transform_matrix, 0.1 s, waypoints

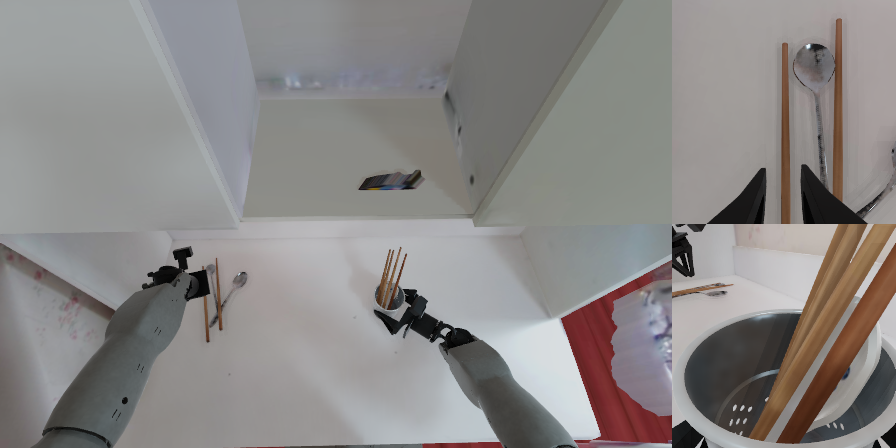R 478 -74 54, 57 82 -9, 82 -57 -1, 76. L 519 454 51, 33 9 -94, 26 -97 0, 21. Base. Camera 163 60 943, 54 0 -84, 0 -100 0
right matrix: 0.057 0.821 0.568 0.478 0.066 -0.571 0.818 -0.074 0.996 -0.009 -0.087 0.054; gripper: 0.076
left matrix: 0.907 0.258 0.333 0.519 0.242 -0.966 0.088 0.454 0.345 0.001 -0.939 0.051; gripper: 0.021
base: 0.000 0.000 0.000

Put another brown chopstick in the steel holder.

right matrix: 0.061 0.820 0.569 0.478 0.062 -0.573 0.818 -0.074 0.996 -0.015 -0.086 0.054; gripper: 0.063
left matrix: 0.906 0.261 0.332 0.519 0.246 -0.965 0.089 0.439 0.343 0.001 -0.939 0.036; gripper: 0.022
base: 0.000 0.001 -0.001
